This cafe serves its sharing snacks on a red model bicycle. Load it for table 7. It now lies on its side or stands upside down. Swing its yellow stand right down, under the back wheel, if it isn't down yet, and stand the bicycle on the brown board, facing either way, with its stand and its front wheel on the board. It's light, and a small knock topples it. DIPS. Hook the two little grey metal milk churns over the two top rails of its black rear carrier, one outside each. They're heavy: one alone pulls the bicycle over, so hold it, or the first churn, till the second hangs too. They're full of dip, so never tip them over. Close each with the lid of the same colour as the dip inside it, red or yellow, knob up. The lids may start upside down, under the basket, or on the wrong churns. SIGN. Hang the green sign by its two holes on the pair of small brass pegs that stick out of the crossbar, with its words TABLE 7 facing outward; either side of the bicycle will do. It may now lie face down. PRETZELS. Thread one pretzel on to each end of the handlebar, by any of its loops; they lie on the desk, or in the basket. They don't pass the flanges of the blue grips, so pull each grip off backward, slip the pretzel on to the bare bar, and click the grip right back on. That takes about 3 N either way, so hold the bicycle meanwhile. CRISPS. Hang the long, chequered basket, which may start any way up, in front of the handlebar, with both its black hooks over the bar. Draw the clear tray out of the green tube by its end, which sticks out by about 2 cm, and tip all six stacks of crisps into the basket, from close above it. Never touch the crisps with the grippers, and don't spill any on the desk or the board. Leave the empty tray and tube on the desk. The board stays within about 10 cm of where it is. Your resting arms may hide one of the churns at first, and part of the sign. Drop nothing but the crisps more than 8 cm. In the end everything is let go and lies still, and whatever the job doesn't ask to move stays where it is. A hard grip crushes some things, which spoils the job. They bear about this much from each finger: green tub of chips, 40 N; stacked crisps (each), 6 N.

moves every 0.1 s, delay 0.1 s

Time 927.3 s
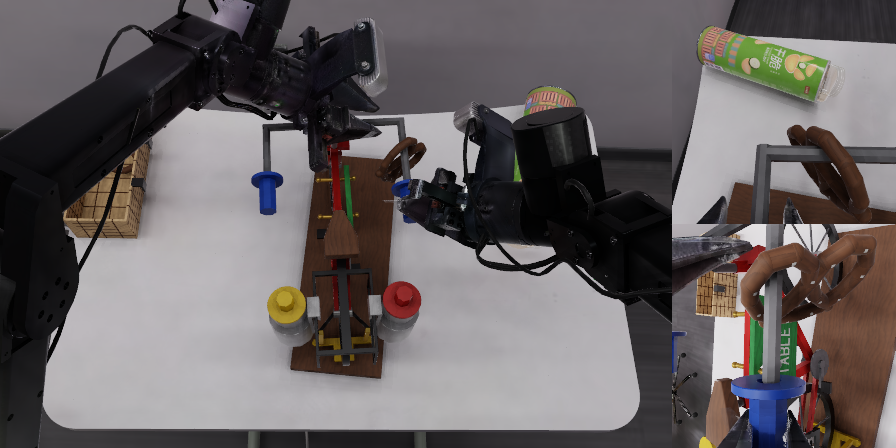C565 R518670332433564538570571505017 L512669357578562506507501400027

hold
hold
hold
hold
L500500500500500499472
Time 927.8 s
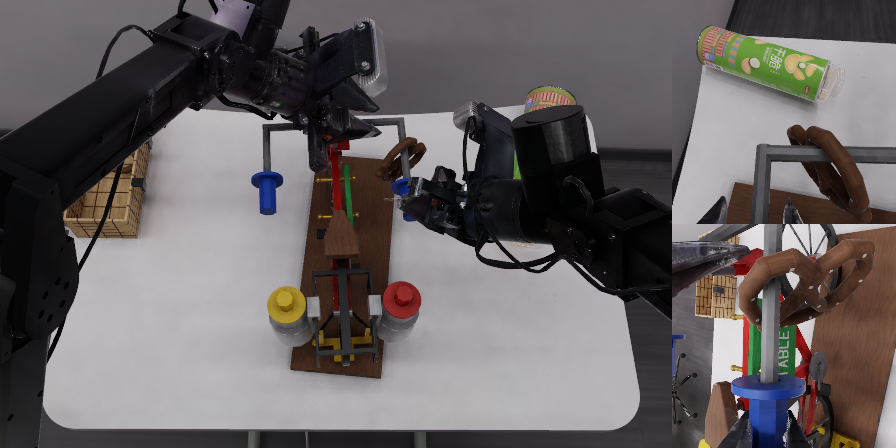C565 R518670332433564538570571505017 L512669357578562506507501400027

L500500499500500499472
L501500499500500499486
L500500501500500500493
L500500501500500500493
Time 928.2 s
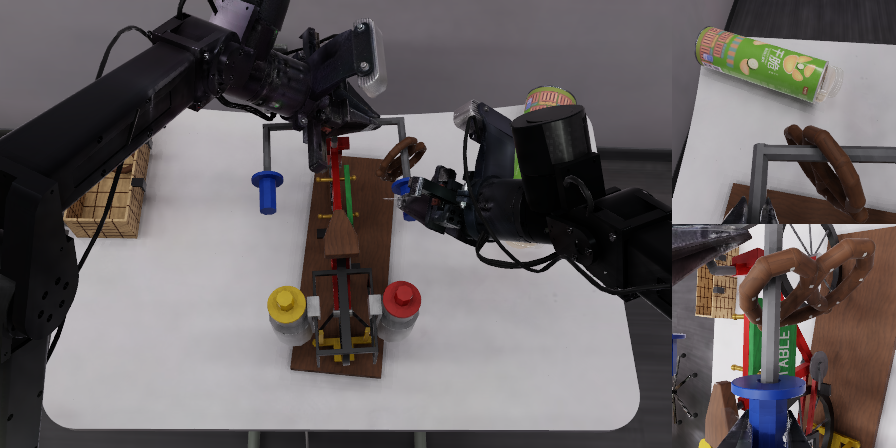C565 R518670332433564538570571505017 L512669357579561505507500400008

L500500501500500500493
R500500501
R500500503
R500500506
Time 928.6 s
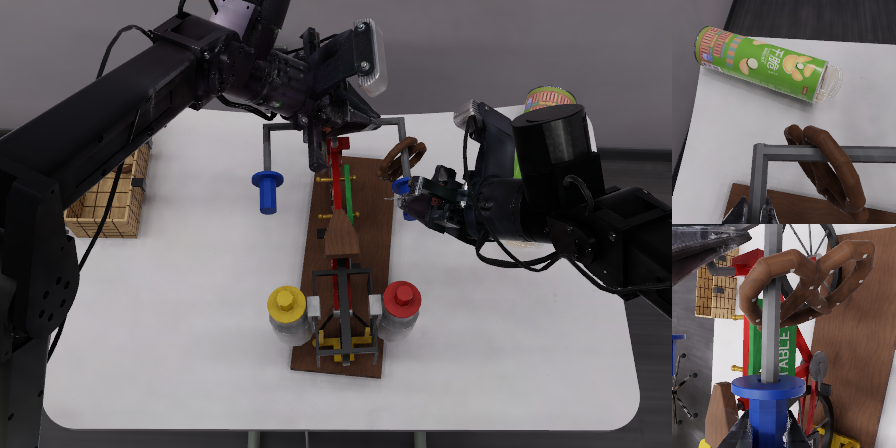C565 R518670332433564538570571505017 L512669357579562505507500400008

R500500508
R499500509500501500490
R500500511
R500500510 L501500497
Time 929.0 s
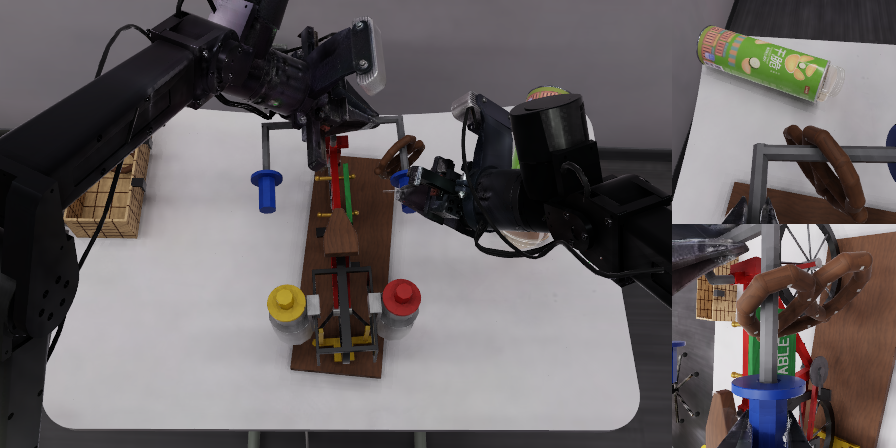C565 R518670335432564537570572504017 L511669357579562506507500400008

R501500509 L501500496
R501500506 L501500496
R501500503 L501500496
L501500497
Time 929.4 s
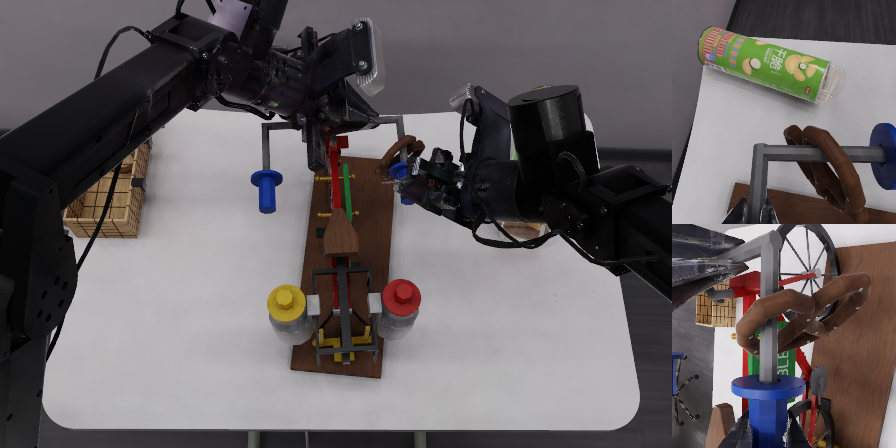C565 R518670337433564537570572504017 L511669357579561506507501400008

L501500497
R500500500 L501500498
R500500497 L501500499
R501500498 L501500499500500500521
R501500498 L501500499500500500521
L501500499500500500515
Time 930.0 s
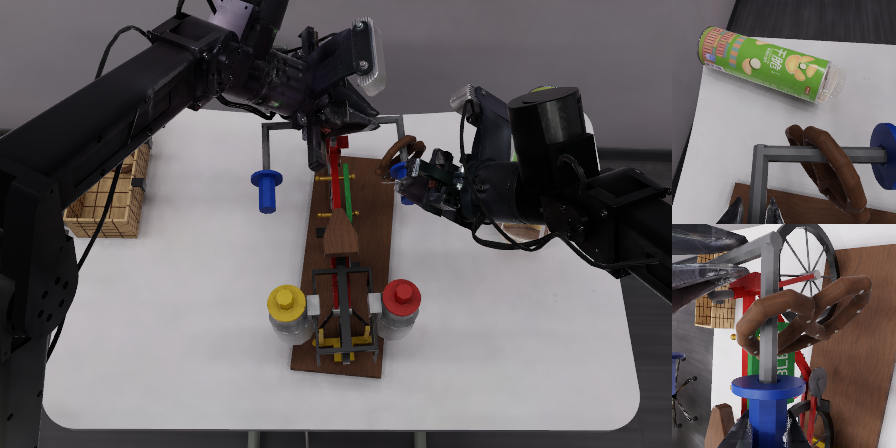C565 R518670337433564538570571504017 L512669357579561506507501400018

hold
hold
hold
hold
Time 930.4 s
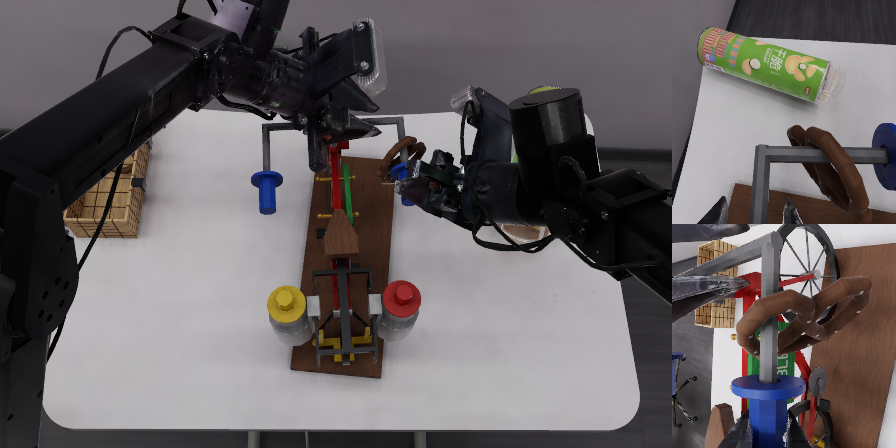C565 R518670336433564538570571504017 L512669357579561506507501400027

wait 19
R500500500500500500520
R500500500500500500520
R499500500500500500515
hold
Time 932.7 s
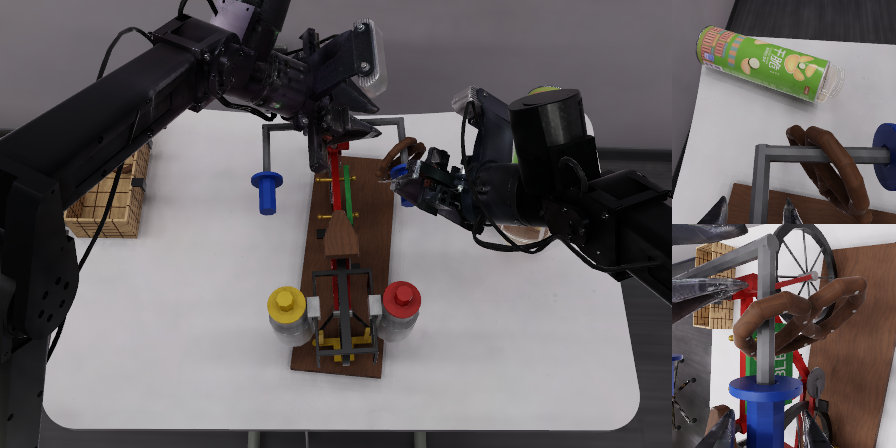C565 R518670337434564539571571503034 L512669357579561506507500400027

hold
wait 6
R504495497 L494495500
R509491494 L487491499
R514484489500500498500 L478485498500501501500
